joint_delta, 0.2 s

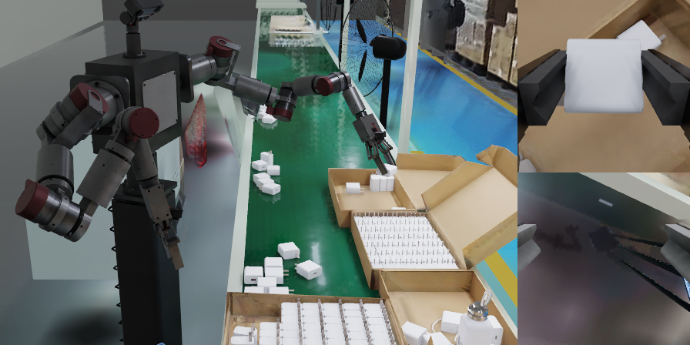R joints 135 -27 -87 -122 84 131 11, 312 -473 157, 28 -1 -96, 63 -75 20, 82. L joints 25 57 -47 -63 -51 70 -14, 676 401 145, 54 -20 -82, -34 -94 0, 48. Camera 941 -1613 857, -32 88 -34, 94 35 0

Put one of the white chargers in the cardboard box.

L577528507554522391517457
